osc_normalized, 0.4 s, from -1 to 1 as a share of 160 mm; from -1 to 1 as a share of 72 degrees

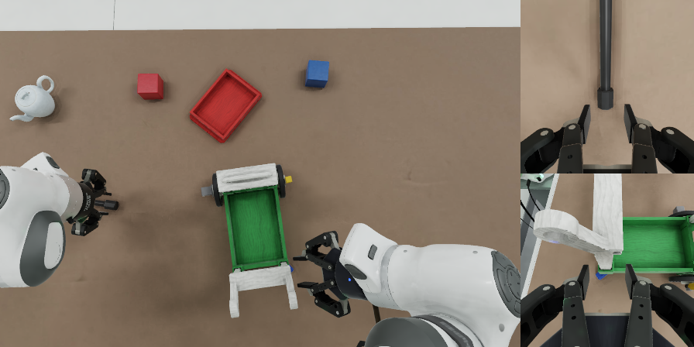R 348 -75 196, -9 58 -81, 99 13 -1, 46. L 484 362 57, -1 -3 -100, 99 -15 0, 42. Camera 454 0 873, 12 0 -99, -1 -100 0

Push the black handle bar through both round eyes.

[-0.038, 0.132, -0.144, -0.007, -0.007, -0.007, -0.04, -0.001, -0.007, -0.194, 0.000, 0.000, 0.000, 0.05]
